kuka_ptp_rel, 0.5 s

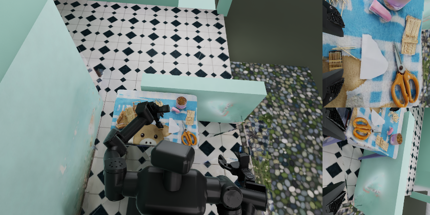R joints 58 -8 -49 -160 -28 46 31, 260 -347 211, 78 18 -60, 24 -97 2, 82. L joints -45 21 -51 -76 -17 38 -72, 513 62 45, 3 -42 -91, -100 -6 0, 68. Camera -98 43 1347, 49 3 -87, 8 -100 1

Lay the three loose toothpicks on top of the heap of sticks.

L: PTP_REL {A1 -1.33, A2 -1.42, A3 -1.14, A4 3.09, A5 -0.28, A6 -1.87, A7 -0.31}
L: GRIP(67.6)
